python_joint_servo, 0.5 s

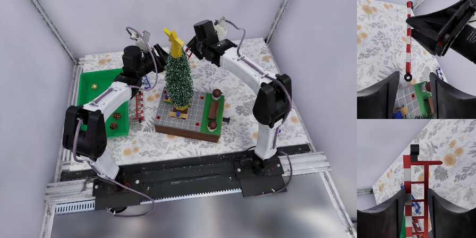R joints 26 111 102 -26 21 63, 514 -82 241, 86 3 -52, -37 -66 -65, 35. L joints -24 98 70 18 27 -43, 430 16 259, 63 -76 -14, -46 -52 72, 47. Camera -167 44 881, 46 -3 -89, -11 -99 -2
right.servo_j([0.458, 1.933, 1.787, -0.447, 0.367, 1.105])
right.gripper.move(0.035)
left.servo_j([-0.416, 1.708, 1.226, 0.317, 0.464, -0.749])
left.gripper.move(0.047)

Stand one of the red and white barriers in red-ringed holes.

right.servo_j([0.465, 1.885, 1.758, -0.419, 0.390, 1.138])
right.gripper.move(0.000)
left.servo_j([-0.416, 1.708, 1.226, 0.316, 0.464, -0.749])
